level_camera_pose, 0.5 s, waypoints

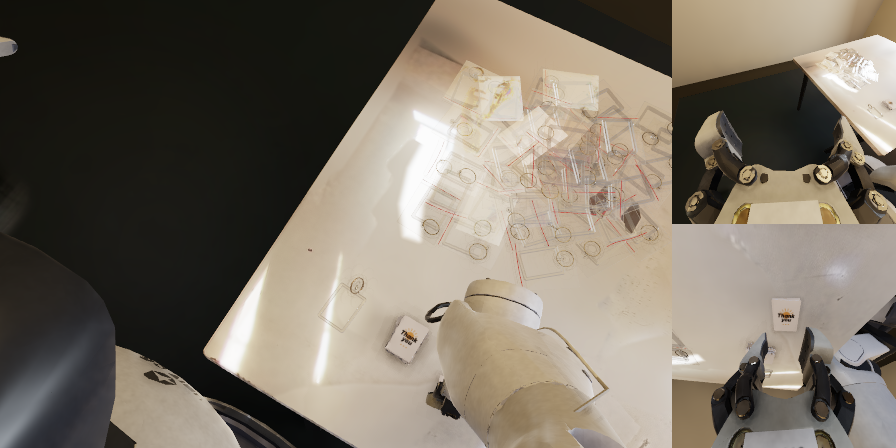R 151 920 174, 0 100 0, -30 0 -95, 44. L -397 653 564, 79 28 55, 57 -2 -82, 126. Camera 962, 0 92 40, 100 0 0
R538730294500600500470500405044 L401663391579528555557498418126

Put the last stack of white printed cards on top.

R540737292500600499468499405045
